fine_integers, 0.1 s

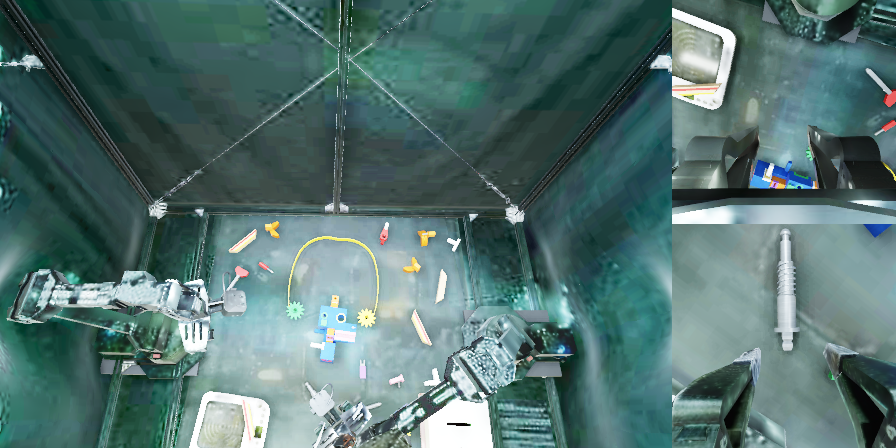R -201 5 62, 34 26 -90, 64 -77 2, 45. L -15 295 270, -5 -12 -99, 98 21 -7, 40. Camera -226 20 1231, 44 -2 -90, 1 -100 2
-20096,495,6191,-27686,-10087,-6334,4463,-1514,29534,26976,19425,24113,-1879,3966

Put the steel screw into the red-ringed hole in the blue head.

-20390,543,7586,-27438,-10026,-6302,4432,-696,31294,26992,20483,23044,-1267,4058
